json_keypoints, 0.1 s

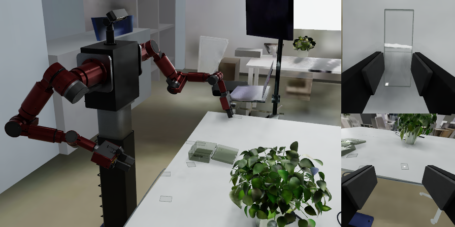R 303 -439 128, 91 14 -38, 18 -98 8, 66. L 546 582 33, 34 2 -94, 7 -100 0, 39. Camera 946 -1676 866, -32 88 -34, 94 34 0
{"right": {"points": [193.3, -455.5, 174.1, 294.9, -396.6, 124.6, 310.8, -480.9, 131.7]}, "left": {"points": [505.7, 578.8, 146.2, 548.1, 552.5, 33.2, 544.0, 611.0, 33.3]}}

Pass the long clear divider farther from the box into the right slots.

{"right": {"points": [212.5, -470.0, 168.7, 303.4, -393.2, 127.1, 327.9, -465.5, 118.1]}, "left": {"points": [507.0, 551.3, 163.7, 542.1, 519.8, 50.1, 548.4, 574.0, 50.1]}}
